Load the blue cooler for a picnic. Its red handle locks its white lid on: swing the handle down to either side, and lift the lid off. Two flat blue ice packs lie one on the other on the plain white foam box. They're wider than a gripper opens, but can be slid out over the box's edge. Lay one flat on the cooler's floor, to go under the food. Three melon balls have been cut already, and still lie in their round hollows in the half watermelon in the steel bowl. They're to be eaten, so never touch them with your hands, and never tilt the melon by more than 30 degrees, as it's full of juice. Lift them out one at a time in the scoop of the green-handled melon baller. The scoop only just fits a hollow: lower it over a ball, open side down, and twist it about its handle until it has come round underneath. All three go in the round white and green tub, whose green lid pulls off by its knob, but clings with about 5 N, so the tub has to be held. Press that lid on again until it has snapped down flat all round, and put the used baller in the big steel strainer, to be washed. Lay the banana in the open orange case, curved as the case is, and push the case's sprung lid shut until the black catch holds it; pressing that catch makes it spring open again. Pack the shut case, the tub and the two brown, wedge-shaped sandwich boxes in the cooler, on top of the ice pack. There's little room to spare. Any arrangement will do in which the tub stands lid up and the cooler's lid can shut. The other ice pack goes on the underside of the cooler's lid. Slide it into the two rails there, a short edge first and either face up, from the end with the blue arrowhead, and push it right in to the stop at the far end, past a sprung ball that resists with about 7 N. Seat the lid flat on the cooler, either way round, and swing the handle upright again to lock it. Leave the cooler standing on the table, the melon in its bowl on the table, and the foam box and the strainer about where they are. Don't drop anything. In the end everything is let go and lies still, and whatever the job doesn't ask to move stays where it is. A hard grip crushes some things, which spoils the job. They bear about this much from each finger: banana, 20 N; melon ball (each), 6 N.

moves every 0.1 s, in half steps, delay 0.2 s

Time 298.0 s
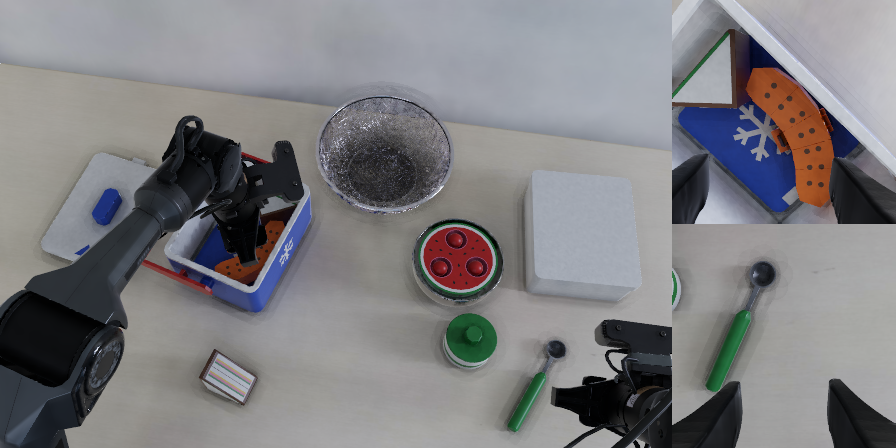C563 R577710296505595532599500484046 L465713355510598516536512407065

L487504457487452496500
L487502457487450496500
L487502457488450498500
L487504457488450498500
L487504455488450498500
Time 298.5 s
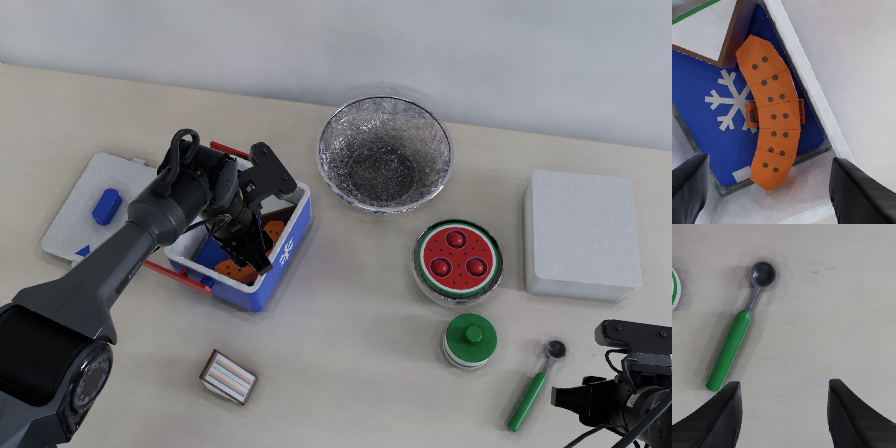C563 R577710296505595532599500484046 L464713349509599514566505425065

L487504455488450498500
L487504455490450498500
L487504457490450498500
L487504457490450500500
L487502457490450500500
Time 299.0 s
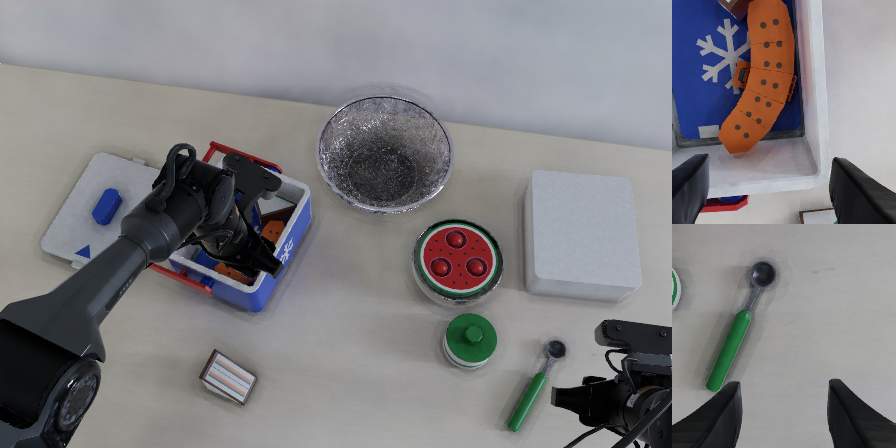C563 R577710296505595532599500484046 L463713342507599511588499453065

L487504457490450500500
L487504457490450500500
L487504455490450500500
L485504456490450500500
L485504456490450500500
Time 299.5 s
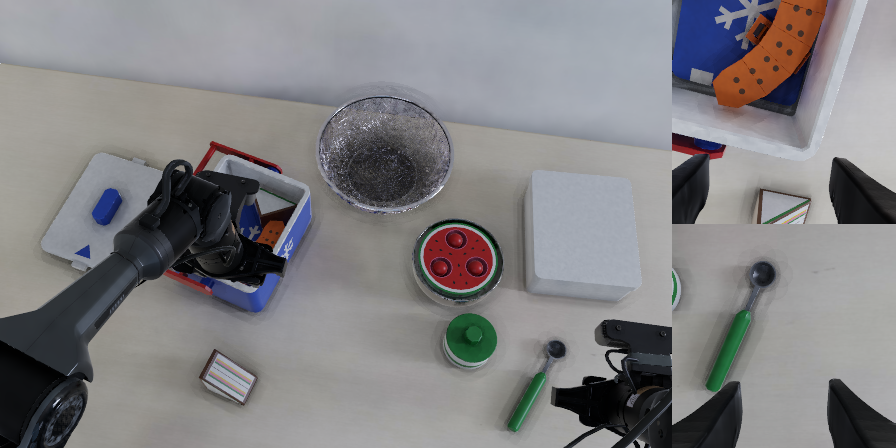C563 R577710296505595532599500484046 L462713336505599509599496488065

L485504456490450502500
L487504455490450502500
L487504455492450501500
L485504456492450501500
L485504456492450501500
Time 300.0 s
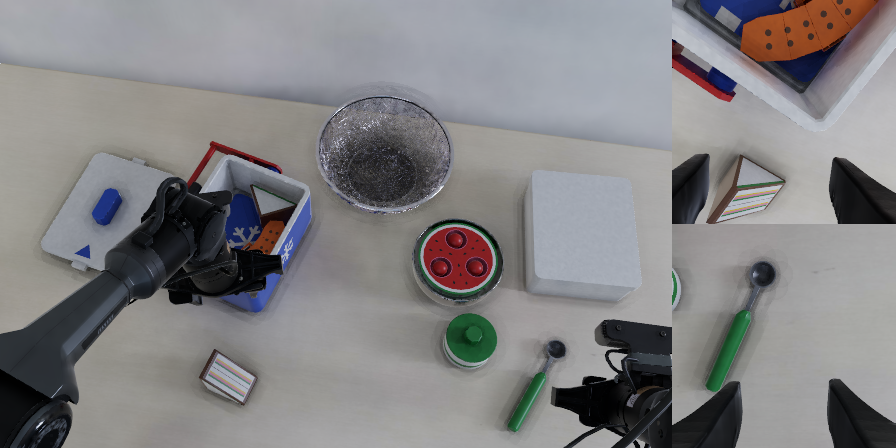C563 R577710296505595532599500484046 L460713330503600506597495523065

L485504458492450501500
L485504458492450501500
L485506458492450503500
L487506457492454503500
L488504461492460503500
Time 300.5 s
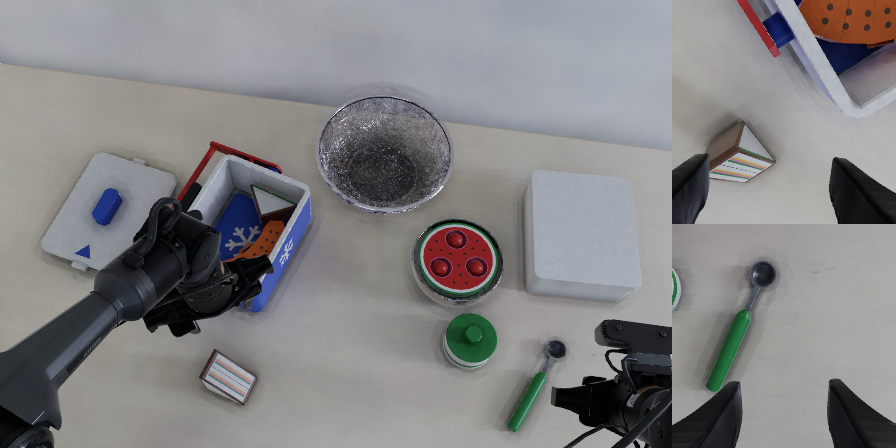C563 R577710296505595532599500484046 L459713324502600505585496553065

L487504466494466503500
L488504474494478503500
L488504476494480503500
L488504476494480503500
L488506472494476503500
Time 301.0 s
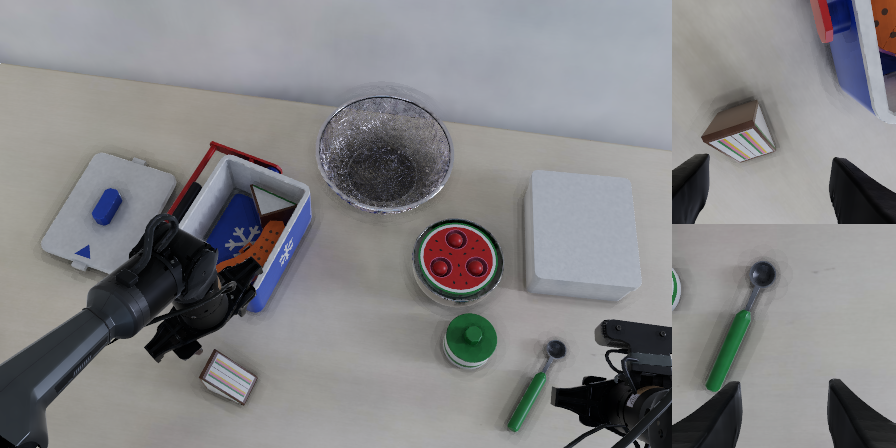C563 R577710296505595532599500484046 L458713320501600503568497574065

L488506472494476503500
L488506476494484503500
L491504483496492503500
L492504487
L492504487
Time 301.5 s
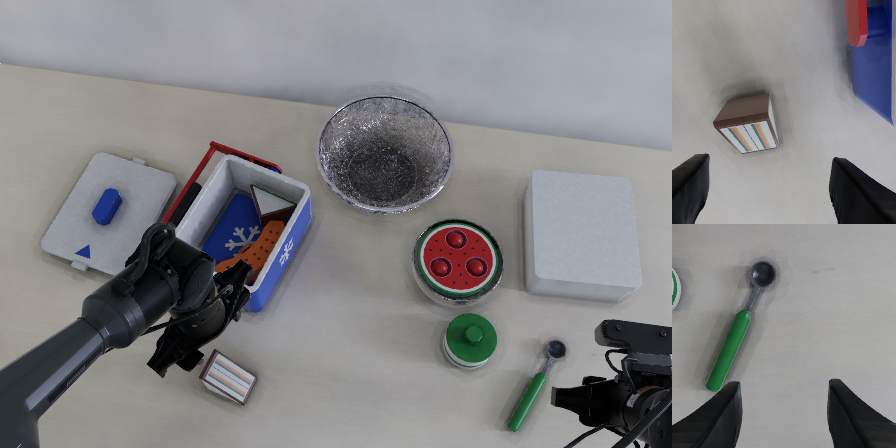C563 R577710296505595532599500484046 L457713317501600503557497582065

L492506487
L492506489
L493504491
L495502495
L495500497
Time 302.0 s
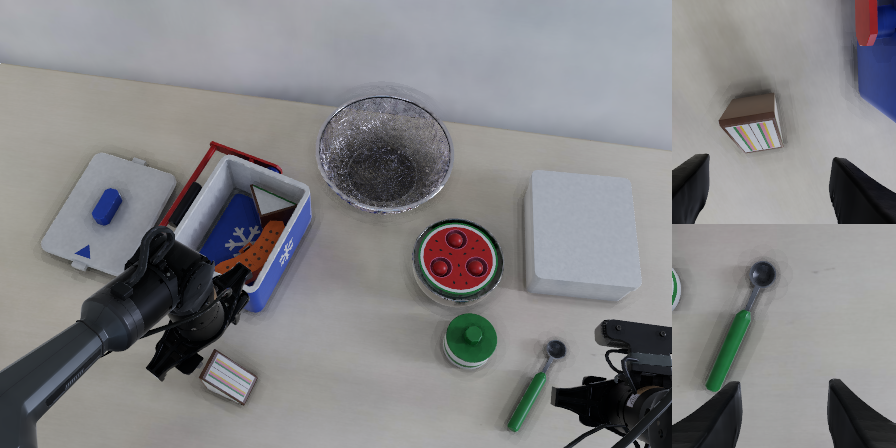C563 R577710296505595532599500484046 L457713316500600502557498582065

hold
hold
hold
hold
L496502488498484500500
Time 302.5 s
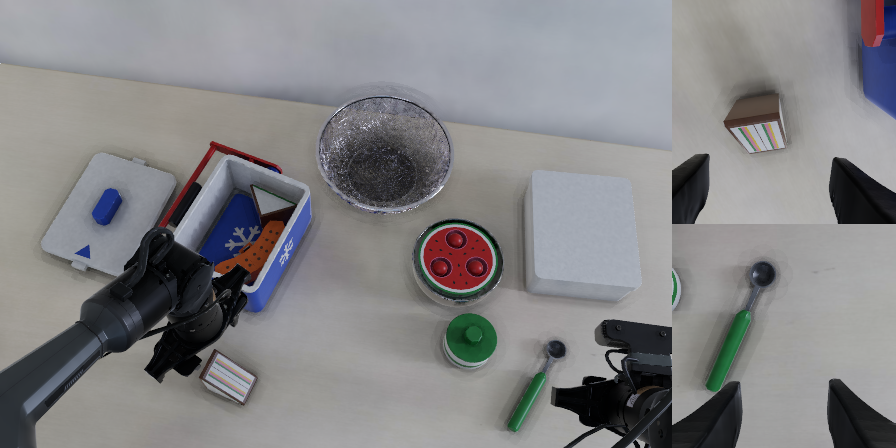C563 R577710296505595532599500484046 L456713316499600501557499582065

L494504477498468500500
L497516478498468500500
L500522486500478500500
L504524497502488500500
L505522503504492497500
L505520503504494497500
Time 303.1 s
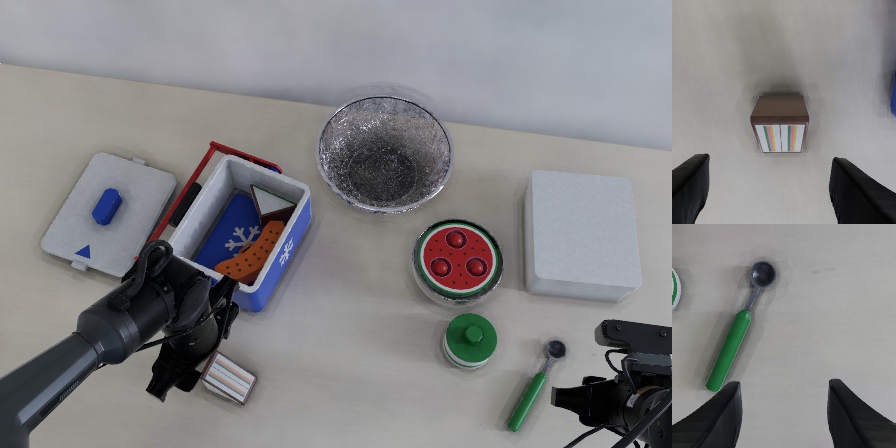C563 R577710296505595532599500484046 L454716311498600499543502590065

L505522503502494500500
L507522503502494500500
L507522503
L505516503
L505510503
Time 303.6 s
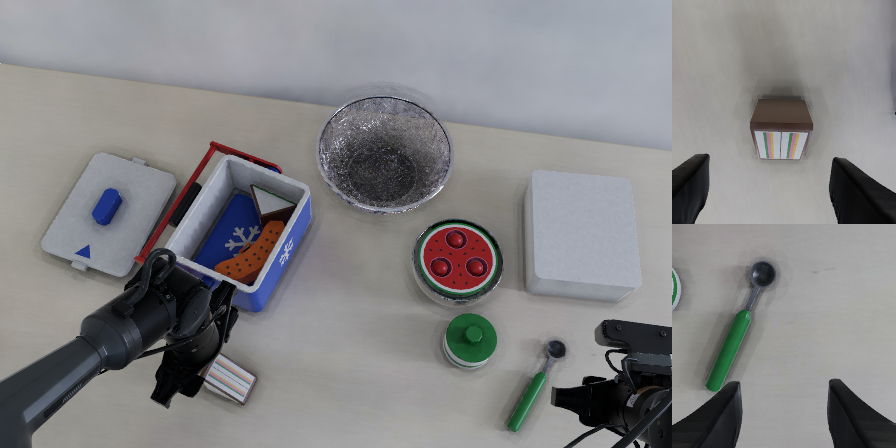C563 R577710296505595532599500484046 L454719311498600500540501592065

L505506503
L505506503
L505506505
L505506505
L505504503
L504502501
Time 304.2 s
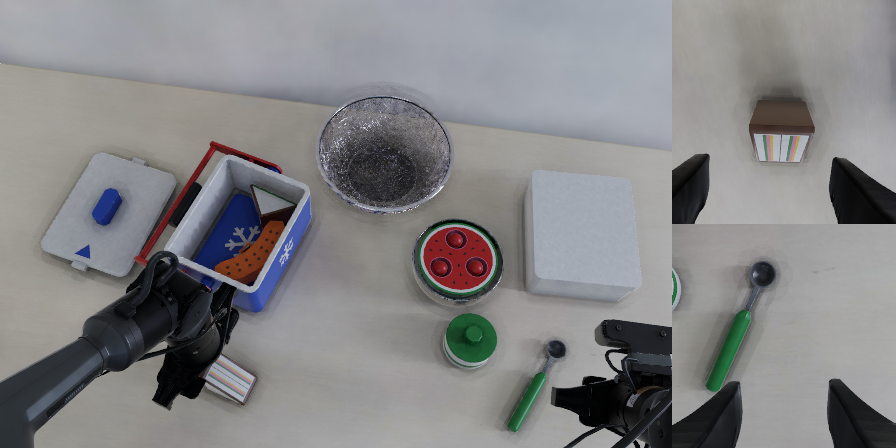C563 R577710296505595532599500484046 L454720311498600500540501592065

hold
hold
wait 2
L498520502
L499538504
L499532504
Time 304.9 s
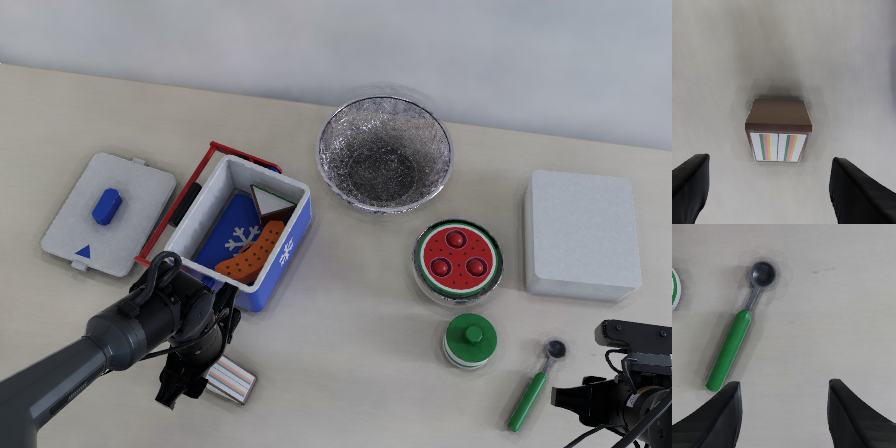C563 R577710296505595532599500484046 L455721311498600500539500592065

L499532504
L499530504
L496532501
L498524500
L498520502
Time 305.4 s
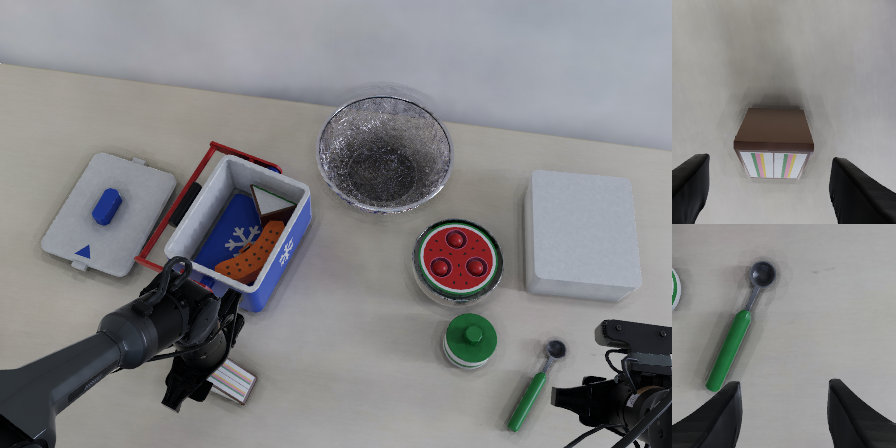C563 R577710296505595532599500484046 L455728312498600500539501592065

L498518500
L498518500
L498518500
L498518500
L498516498
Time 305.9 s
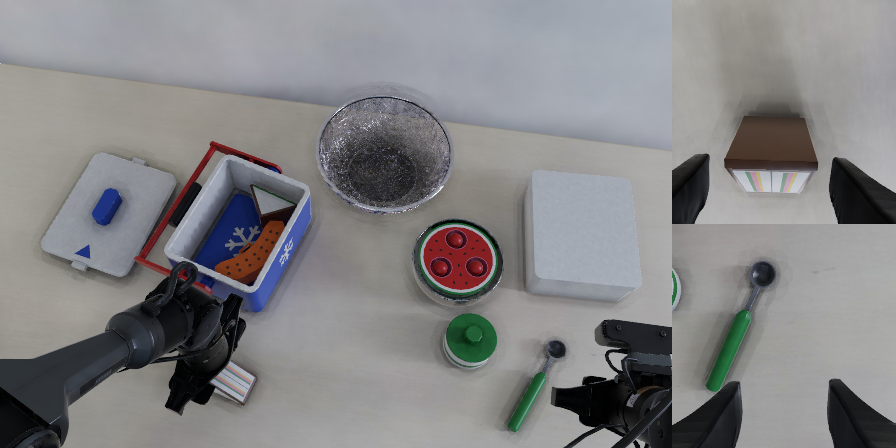C563 R577710296505595532599500484046 L455732312498600501539500592065

L498510498
L498504498
hold
hold
L498502498500500498494
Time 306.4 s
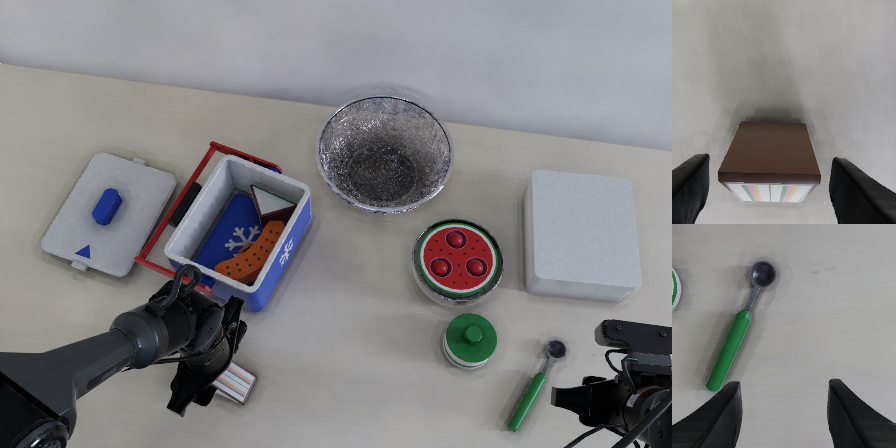C563 R577710296505595532599500484046 L455734312498600501539500592065

L500502498500500498494
L500500500500500500488
L500498500500500500488
L500498500500498500488
L502498502500498500488
L502498502500500500488
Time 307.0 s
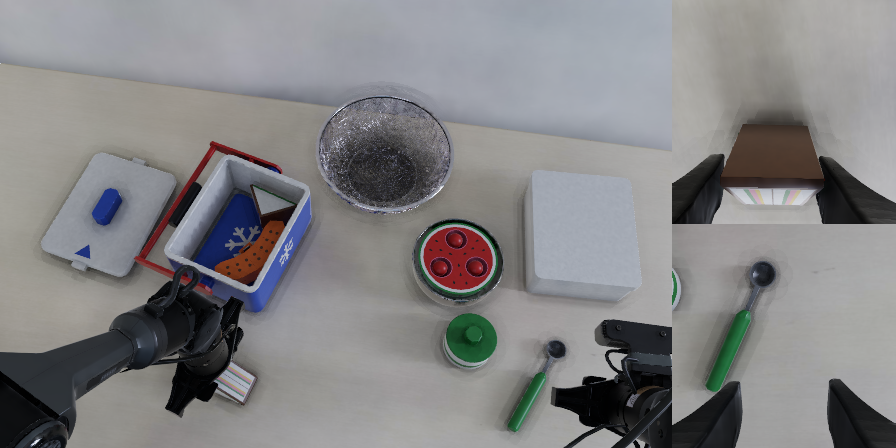C563 R577710296505595532599500484046 L454735312498600501540500592046

L502498502500500500488
L502498502502500498494
L502498502502500498494
L502500502500500500494
L500500500500500500504
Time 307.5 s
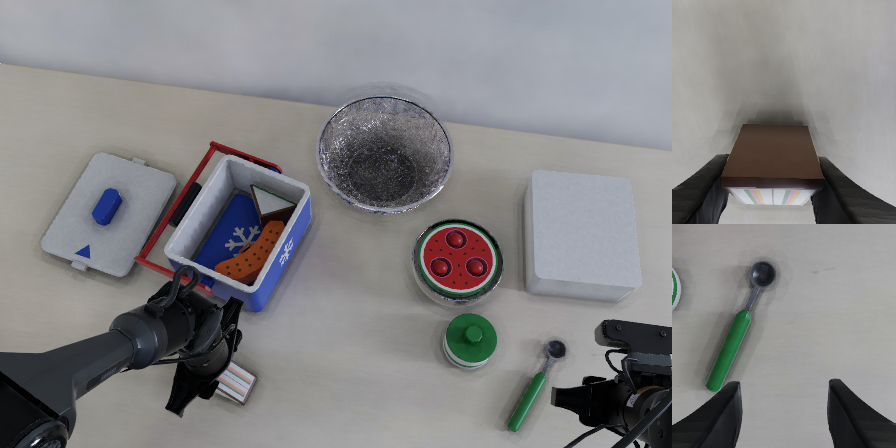C563 R577710296505595532599500484046 L454735312498600501540500592044

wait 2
L499468508502506500500
L498438514504510501500
L499422531507526505500
L494424541511538508500
L491430550514546510500
L490434554514550512500
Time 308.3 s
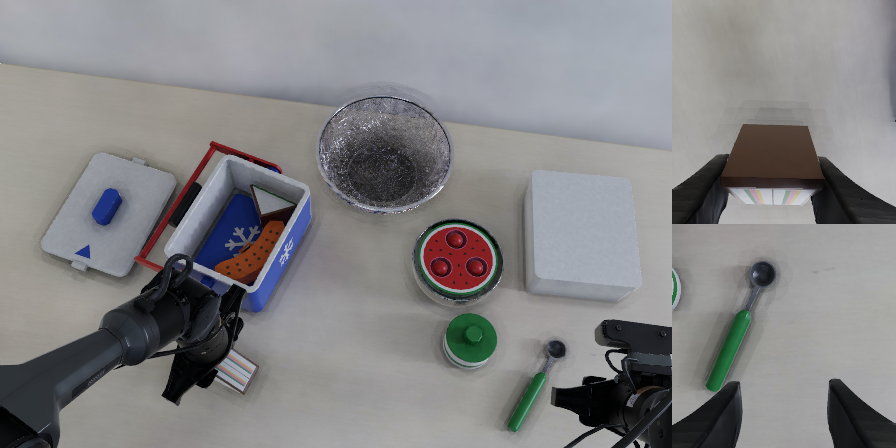C563 R577710296505595532599500484046 L456725316498600504549497587044

L490434556514550512500
L488434554514552512500
L488436554514552512500
L488438556516552512500
L490444556514550514500
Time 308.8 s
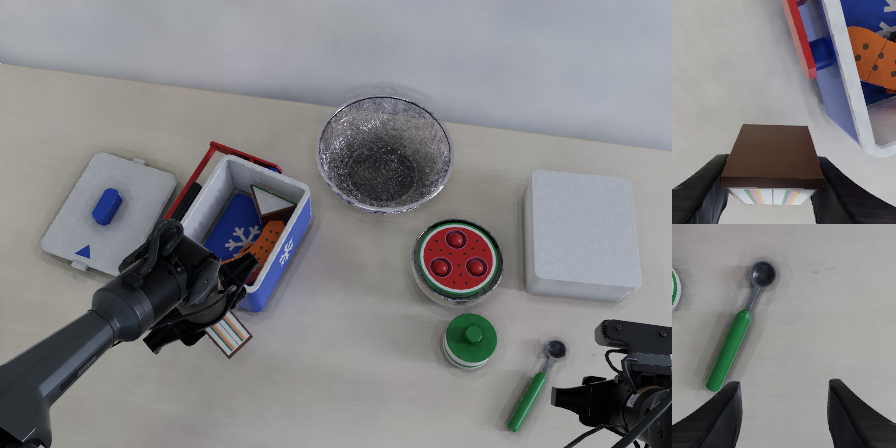C563 R577710296505595532599500484046 L456713327496599515576493565044

L490448556512550514500
L491458558509550517500
L489468558507552517500
L489478558505552517500
L489484558503550520500
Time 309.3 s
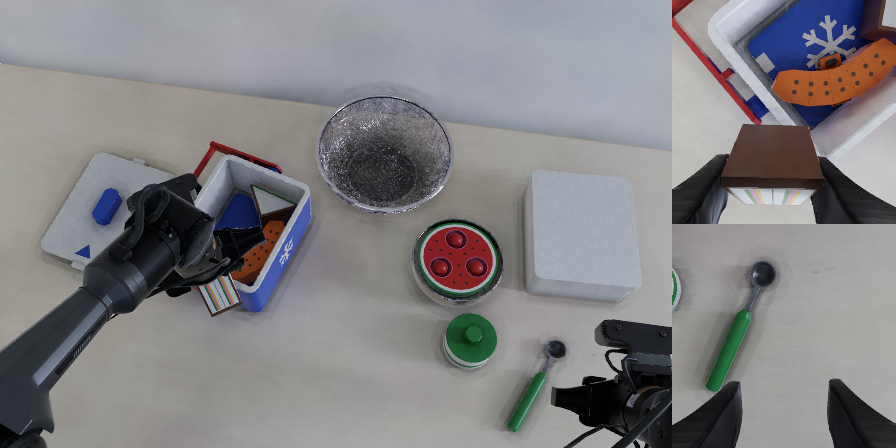C563 R577710296505595532599500484046 L455703338496597523594495535044

L491490558501550520500
L491496558501550522500
L491502558499550522500
L491504558499548522500
L490500540498534516500
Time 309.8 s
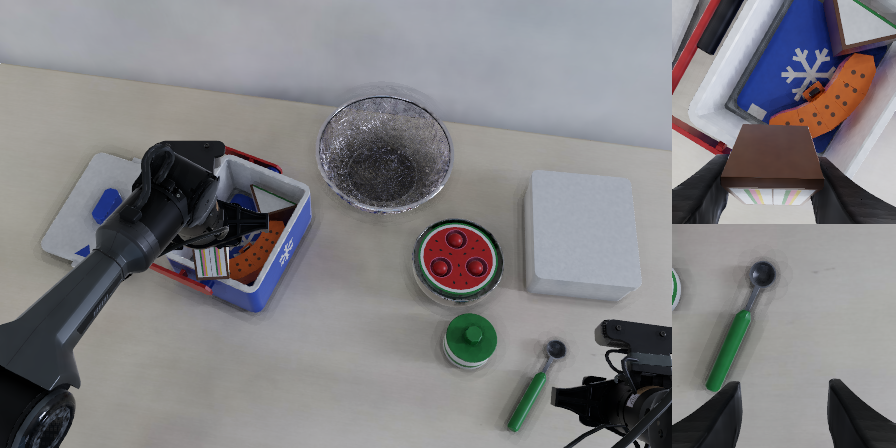C563 R577710296505595532599500484046 L455703349494597525600506500044

L489500536500530514500
L491500534500528514500
L491500536500528514500
L492498526500520512500
L491496522500518510500
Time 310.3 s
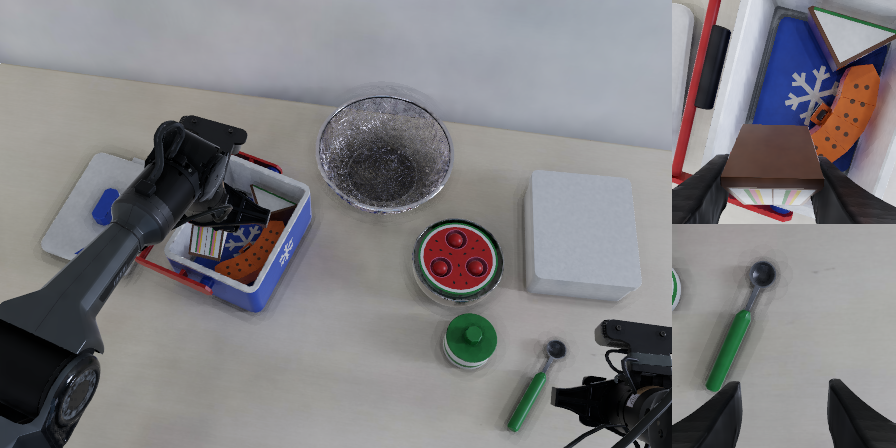C563 R577710296505595532599500484046 L454705356492596525596514477044

L491496522502516510500
L491496524502516510500
L491496524502516510500
L491496522500516510500
L491496520500516510500
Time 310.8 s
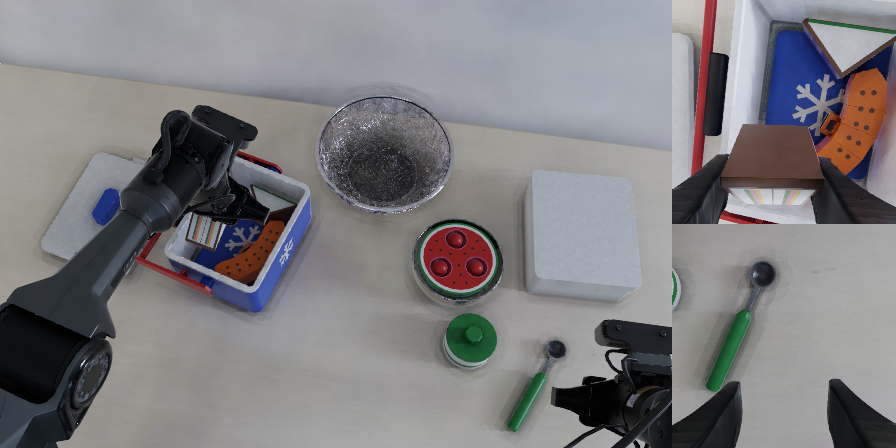C563 R577710296505595532599500484046 L454706360490596526592518466044

L492496515501510508500
L491494509501506506500
L493492507
L493492505
L493492505
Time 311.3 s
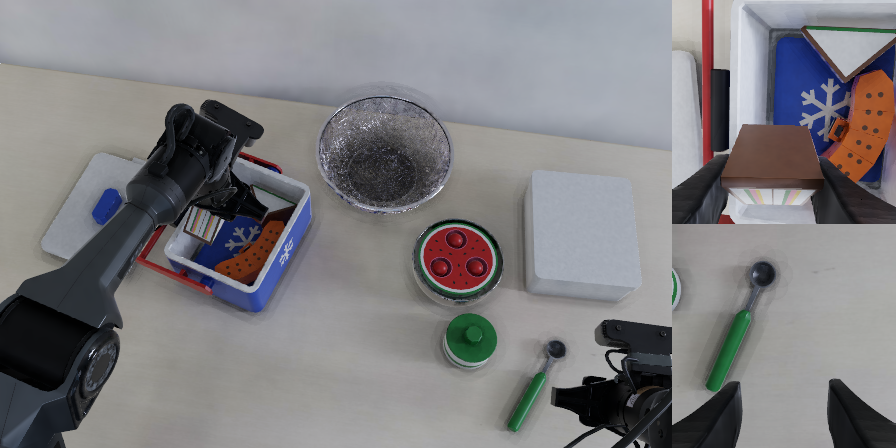C563 R577710296505595532599500484046 L454706362489596525589520460044

L493494505
L494494503
L496496503
hold
hold
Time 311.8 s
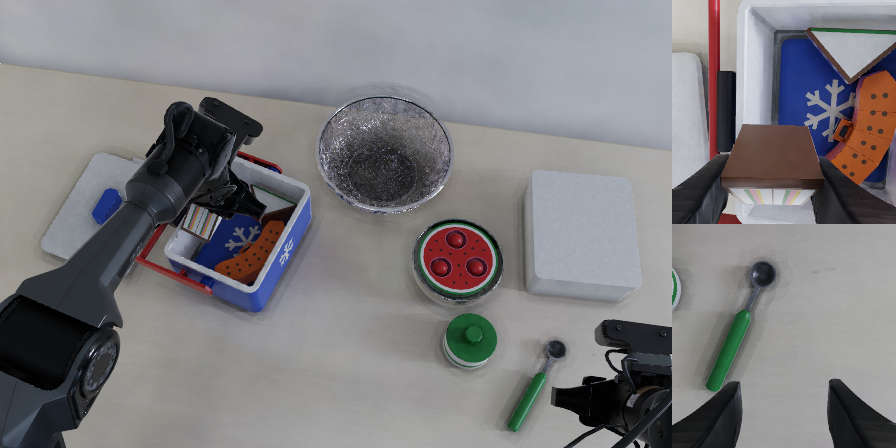C563 R577710296505595532599500484046 L453705362488596526589522460044

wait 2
L490520485492498503500
L481540470485498508500
L483566470479496511500
L490582477479496511500
L498564486485498506500
L500556490490496503500
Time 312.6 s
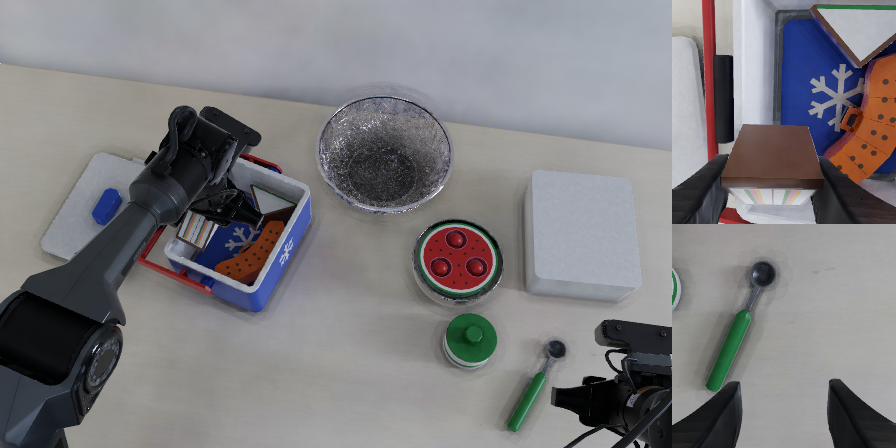C563 R577710296505595532599500484046 L451713360483597519588523459044

L501550494494496503500
L503548495
L503544495
L505538495
L505532495
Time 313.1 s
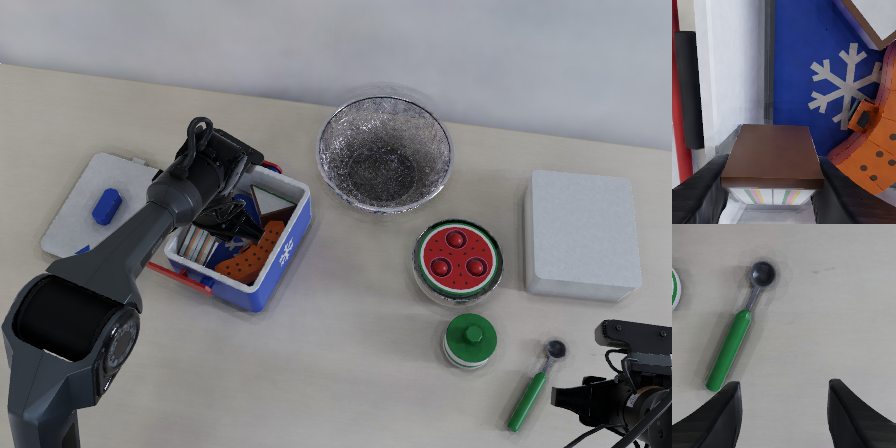C563 R577710296505595532599500484046 L449722359480597513588523459044

L505528495
L505526495
L503524493
L498524490
L498522490
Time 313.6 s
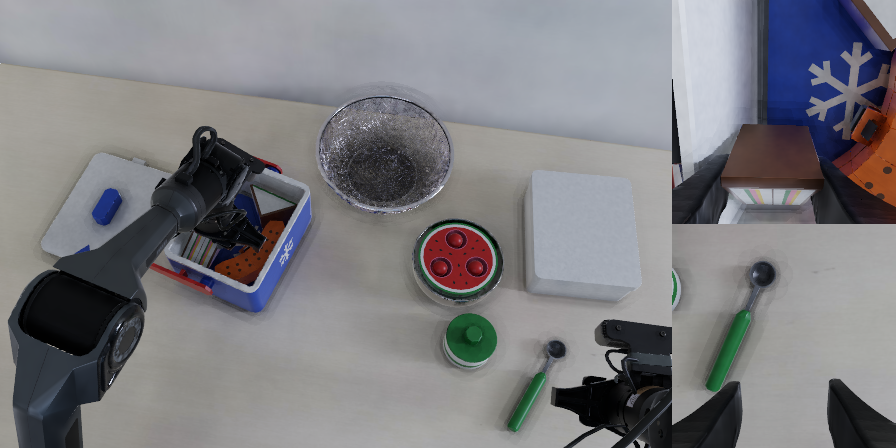C563 R577710296505595532599500484046 L449727359480597513588523459044

L499516492
L501510494
L501508496
L501506496
L501506496
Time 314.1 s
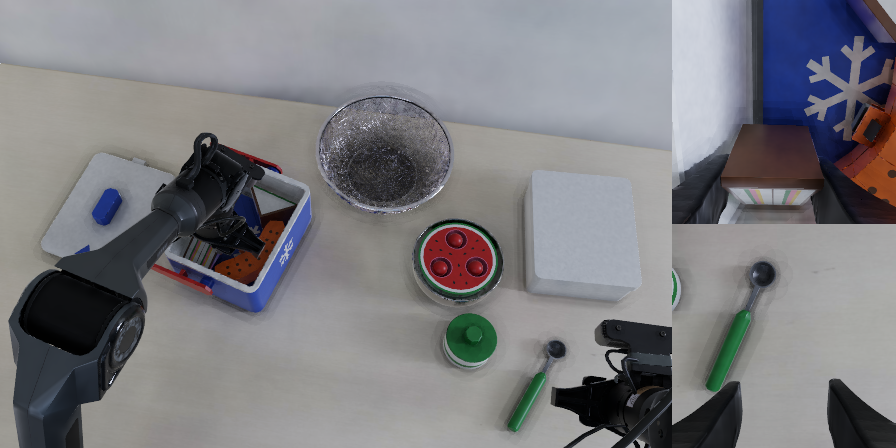C563 R577710296505595532599500484046 L449729358480597513588523459044

L503506495
L501504496
L499502496
hold
hold
hold
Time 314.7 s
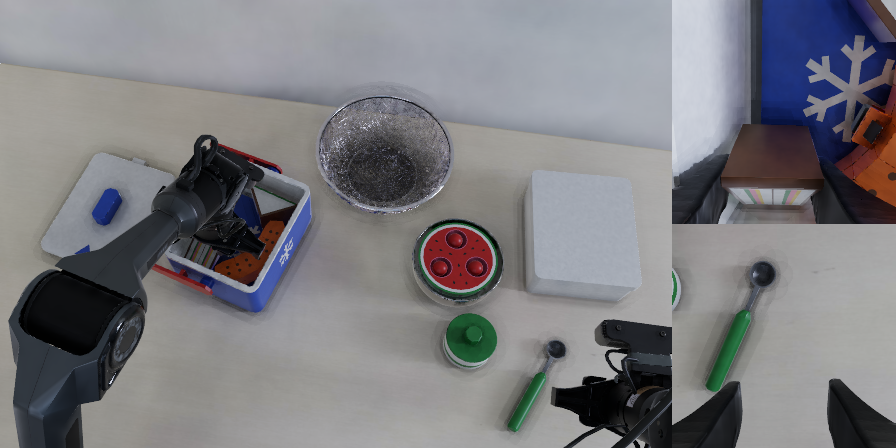C563 R577710296505595532599500484046 L449729358481597514588523460044

hold
R482508515495512505500 L500500498498500500514
R462514530489526508500 L500500498498500500508
R448518544485538510500
R444516547484542513500
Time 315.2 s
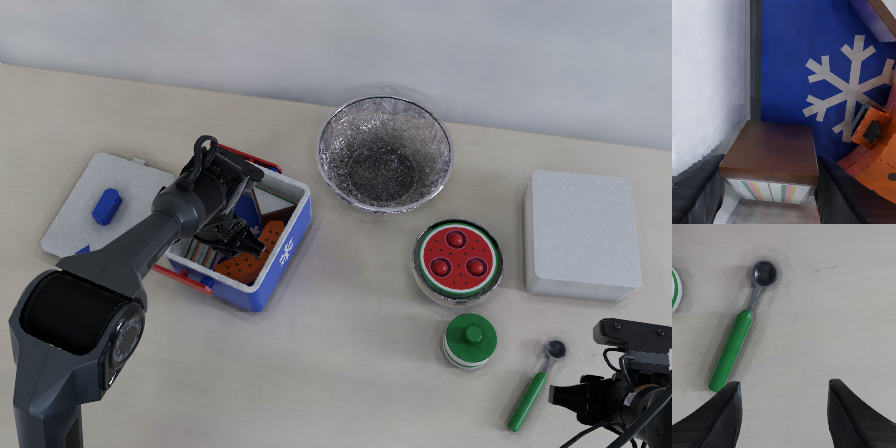C563 R574711297504596529598502479046 L449730358481597514588523460054

R444518547482544513500 L508478497
R444518545482544513500 L513456494
R448518542483540511500 L521432491504502497500
R451516538483538509500 L529416490509504493500
R462512530487530508500 L527426492509504493500
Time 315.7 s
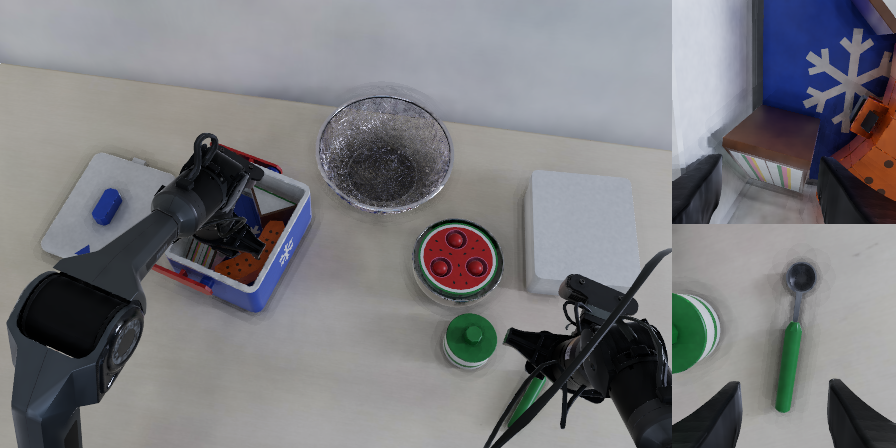C563 R563715308503599516587505450046 L450725356480597513588524460052

R463512526487528508500 L548452483512508486500
R462512526487530508500 L569476473517512479500
R460512526485528508500 L578490466519514477500
R458512527485530510500 L586496467520512475500
R458512527485530510500 L588498468522512472500
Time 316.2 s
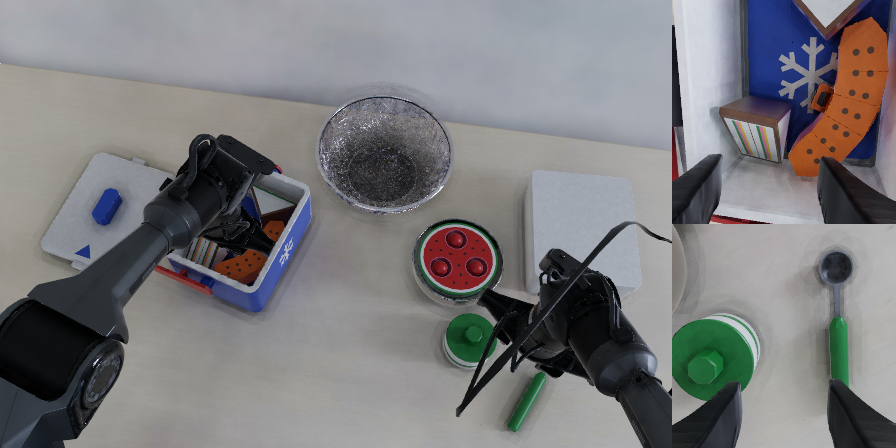C563 R555717315501600508574505433046 L458715352489597523587521456052

R458512527485530510500 L584498469522510472500
R458512527485528508500 L586498469522512470500
R457512525485528508500 L588498468522512470500
R459512522487528508500 L586496469522512472500
R472508512491518505500 L586498469520512471500
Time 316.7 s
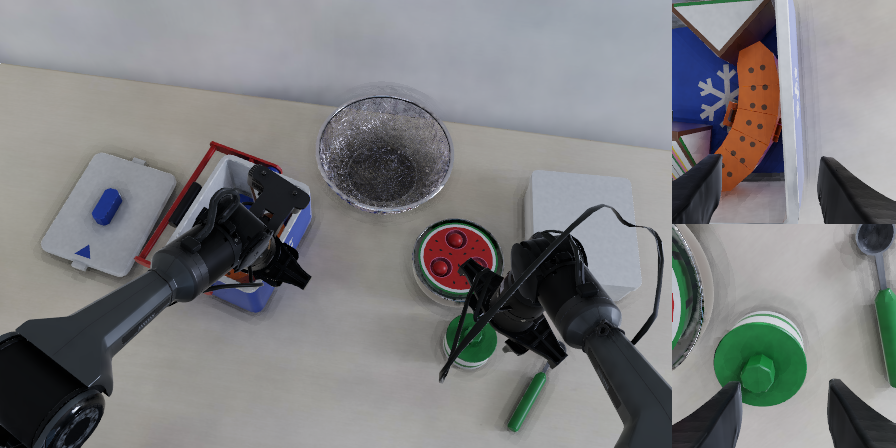C563 R547720322496600500559502419046 L475715344507593536585513450052

R484504502494510503500 L586500469519512469500
R491500497 L581502472518512469500
R495500497 L582506469515514467500
R495500497 L584508469513516464500
R495500497 L578508470511514466500
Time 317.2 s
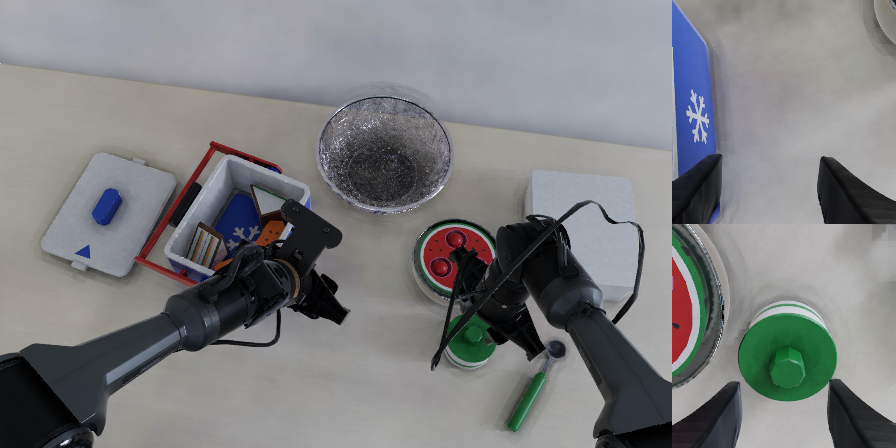C563 R544721324494600498552501415046 L490716336527585545583503444052

R496500499 L578512470507514465500
L582522467504516463500
L572524471503514467500
L572528469503514467540
L574530468505512467540
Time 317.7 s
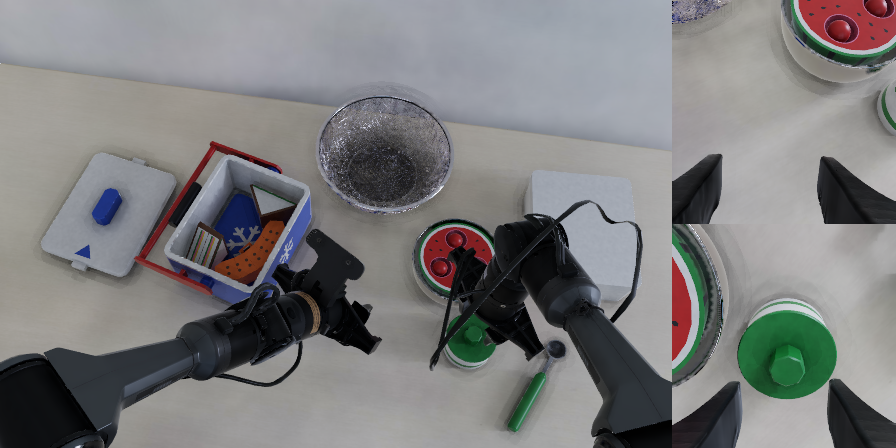C563 R544721324494600497552500415046 L505719330550574545575488435052

L574530468505512467526
L574530468514510472507
L574530468520506475500
L572528471527504478500
L563526476532500483500
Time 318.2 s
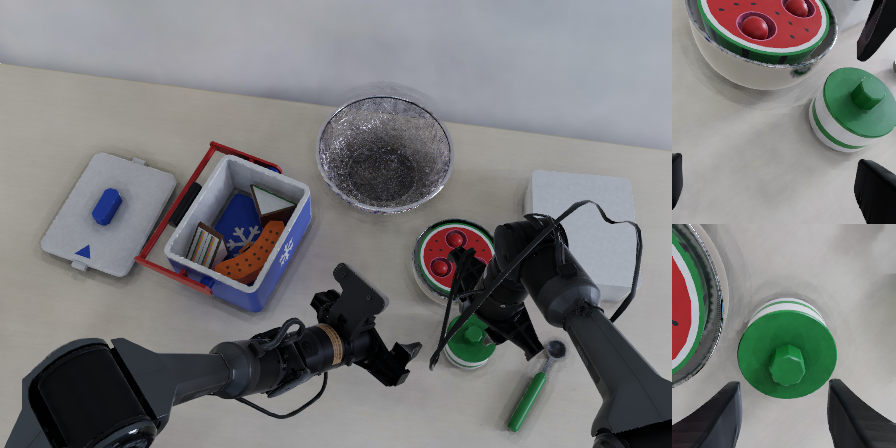C563 R544721324494600497552500415046 L520726322567560543566478428093

L552520482532498487500
L543516487531496491500
L536508495527496492500
L532502499523494492500
L529498502521494493500
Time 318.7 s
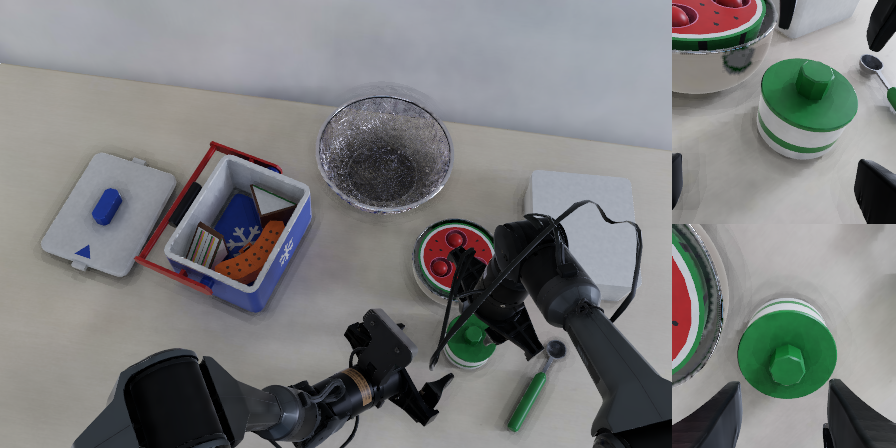C563 R544721324494600497552500415046 L530733316572547551563487424093

L526498500519494495500
L522498501517496495500
L520498501517496495500
L520498501517496495500
L520498501517496495500
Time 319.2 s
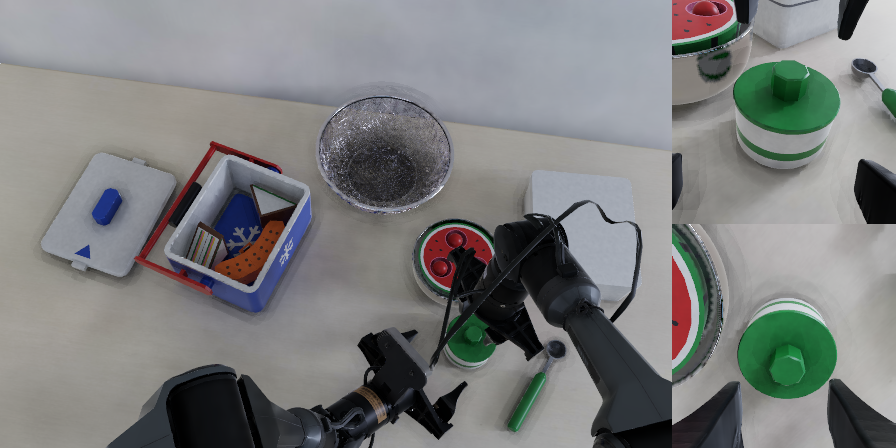C563 R544721324494600497552500415046 L534735314572540557564494423093

L516496502514496496500
L511492504510496497500
L507492507506496497500
L505492507504498497500
L505492505
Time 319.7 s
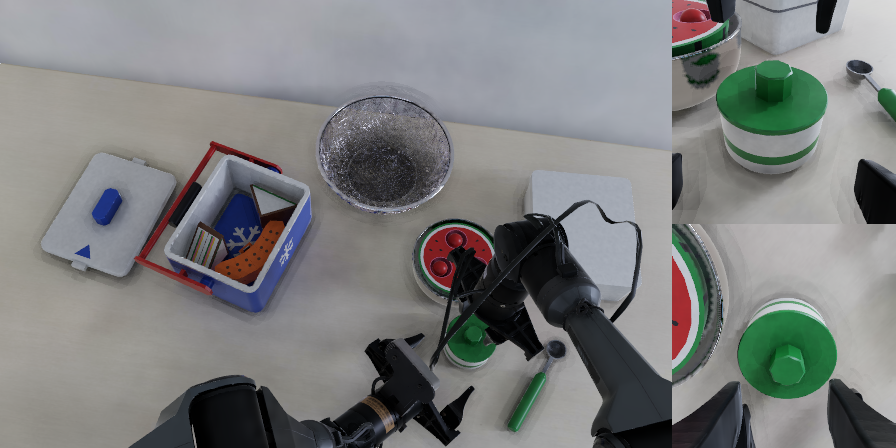C563 R544721324494600497552500415046 L536735314571536560565499424093

L505494505
L505494505
L503496504
hold
hold
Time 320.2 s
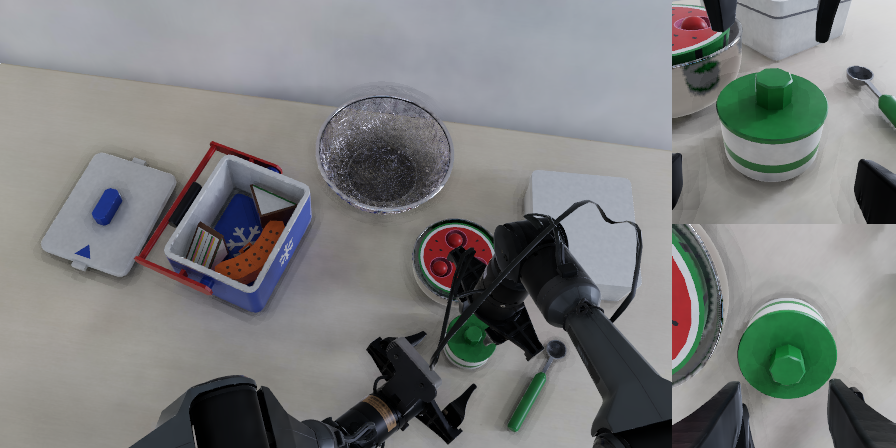C563 R544721324494600497552500415046 L537735314571535561565499424093

hold
hold
R500524498 L512506514502498498500
R497544496 L524510527
R497544496 L520508527
R498546498 L518510526
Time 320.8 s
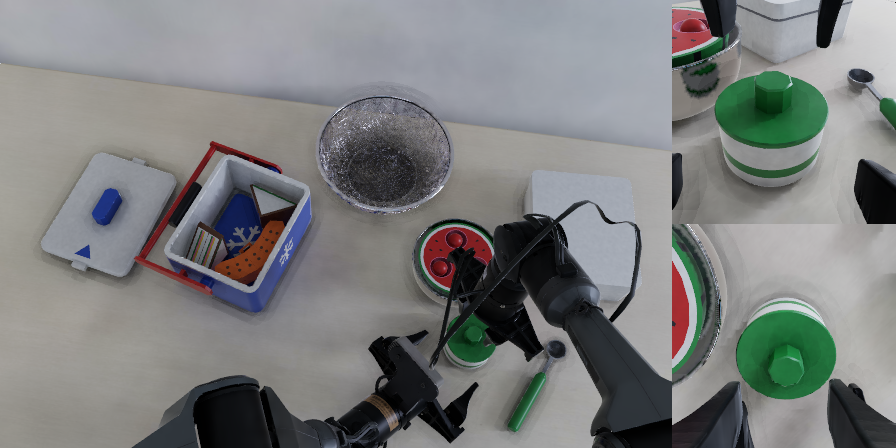C563 R544723323494600495552499415046 L539735315572533561565499424093

R498540500 L518514524
R498540500 L519516519
R498532498 L516514514
R500520498 L514512512
R500512498 L514512510
